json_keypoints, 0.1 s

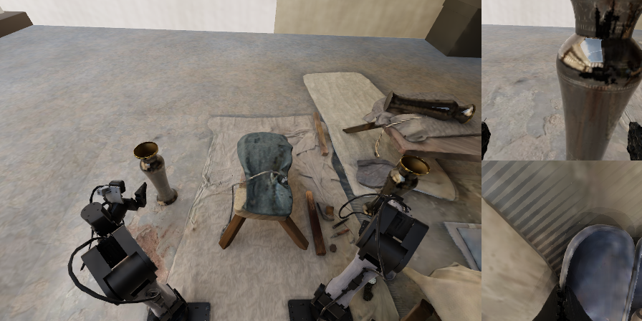R 212 -488 21, -12 -15 -98, -62 -76 19, 3. L 379 425 218, 99 -14 -2, -14 -99 2, 93. Camera -115 28 870, 68 -1 -73, -2 -100 0
{"right": {"points": [226.3, -469.5, 138.6, 219.2, -479.1, 18.6, 205.3, -496.3, 22.9]}, "left": {"points": [260.3, 442.2, 219.9, 370.9, 369.0, 218.9, 387.2, 481.0, 216.7]}}

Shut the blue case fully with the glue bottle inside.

{"right": {"points": [217.2, -484.6, 160.6, 224.0, -474.7, 40.8, 210.9, -489.9, 40.5]}, "left": {"points": [260.3, 442.2, 219.9, 370.9, 368.6, 218.8, 387.2, 481.4, 216.6]}}
